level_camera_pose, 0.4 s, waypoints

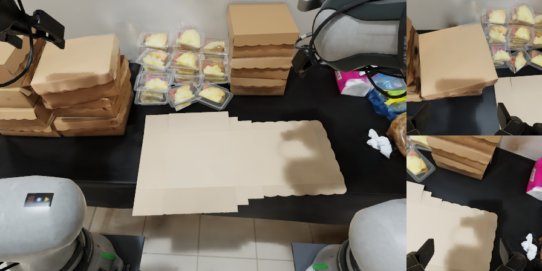R 262 404 484, 6 94 34, 96 -14 23, 89. L -349 312 472, 1 87 50, 100 1 -5, 89. Camera 724, -2 81 59, 100 3 0
R566601371506594534596486523089 L413578368501587550600501495089

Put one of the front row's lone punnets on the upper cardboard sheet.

R531621390512598518582480554089
